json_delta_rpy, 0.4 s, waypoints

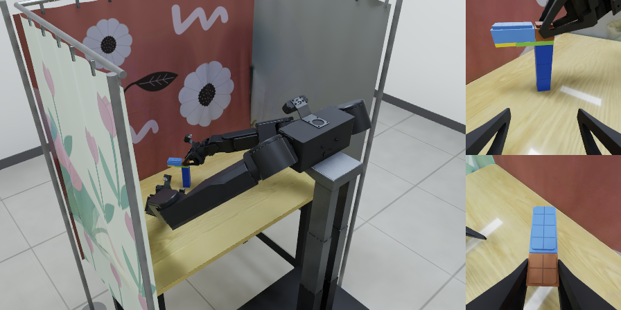R 580 157 139, 57 55 -61, 69 -72 1, 30. L 508 265 79, 54 -80 -24, -83 -56 0, 76. Camera -789 1011 1269, 64 -52 -56, -64 -77 0

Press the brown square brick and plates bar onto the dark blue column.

{"right": {"position": {"x": -4.8, "y": -12.9, "z": -26.9}, "rotation": {"roll": -1.7, "pitch": 2.5, "yaw": -0.8}, "grip": 0.00}, "left": {"position": {"x": -0.1, "y": -0.1, "z": 0.1}, "rotation": {"roll": 0.0, "pitch": 0.1, "yaw": 0.0}, "grip": 0.77}}
